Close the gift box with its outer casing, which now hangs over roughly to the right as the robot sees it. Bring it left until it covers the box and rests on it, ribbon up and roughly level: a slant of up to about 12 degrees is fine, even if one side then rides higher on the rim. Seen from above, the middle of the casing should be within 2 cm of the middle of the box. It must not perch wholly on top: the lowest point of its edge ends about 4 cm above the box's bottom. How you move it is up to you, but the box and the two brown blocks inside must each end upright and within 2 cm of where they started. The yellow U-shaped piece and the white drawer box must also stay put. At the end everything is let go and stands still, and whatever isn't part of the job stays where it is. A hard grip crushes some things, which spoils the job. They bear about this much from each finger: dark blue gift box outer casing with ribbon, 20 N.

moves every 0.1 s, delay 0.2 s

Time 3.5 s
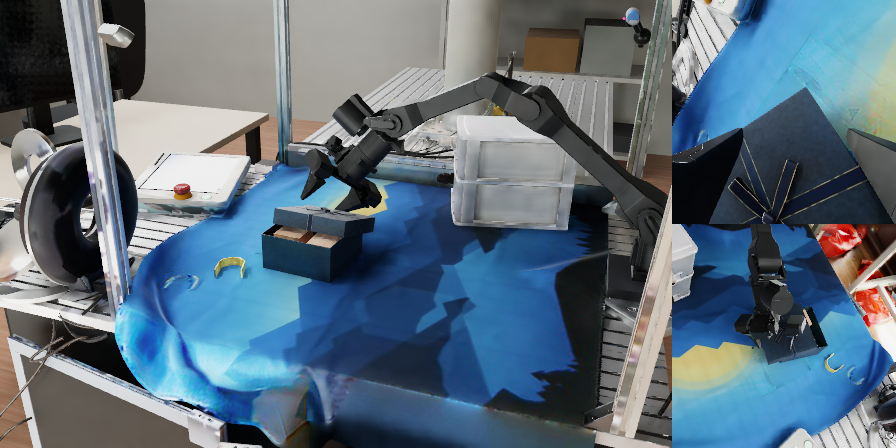C524 R490636572434575505569558543086

R493492485
R494494484
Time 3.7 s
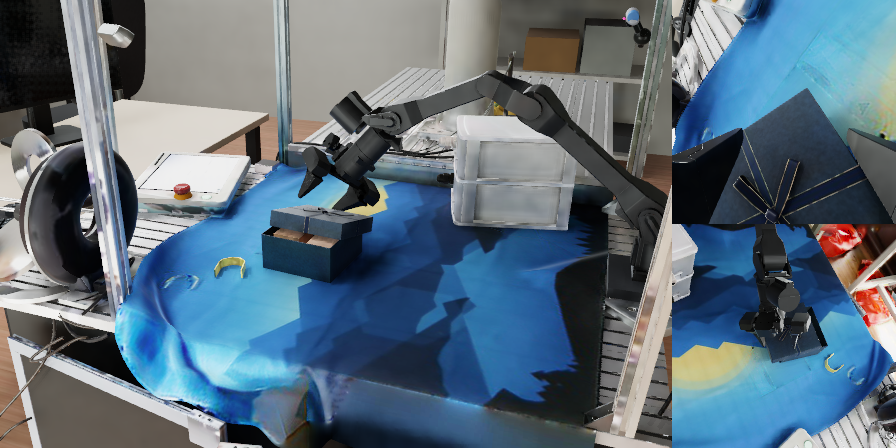C524 R488634569434575505569558543086

R494495483
R494497485
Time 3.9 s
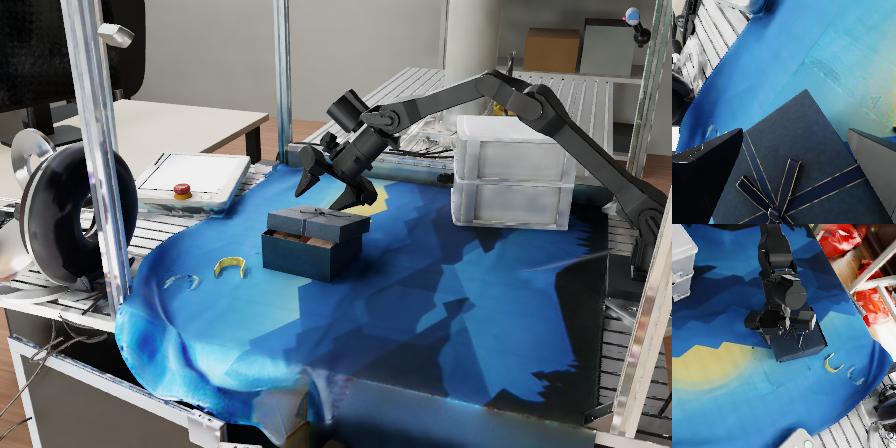C524 R487633567434575505569558543086

R495498488
R496498492
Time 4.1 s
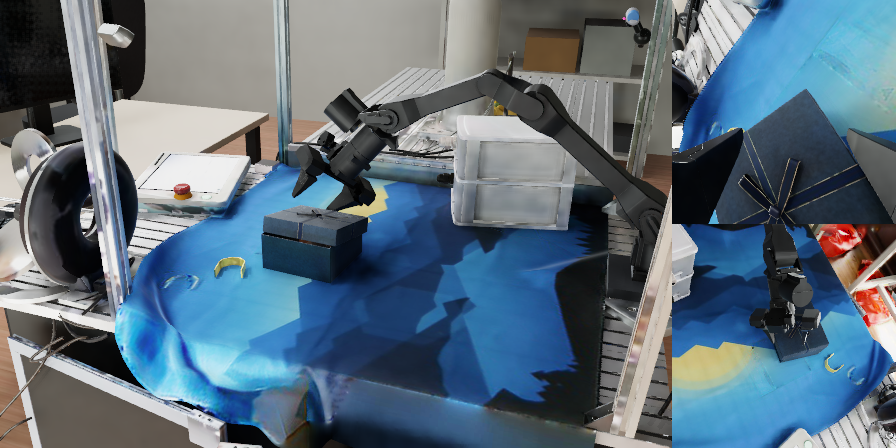C524 R486633563434575505569558543086

R497500494
R498500497
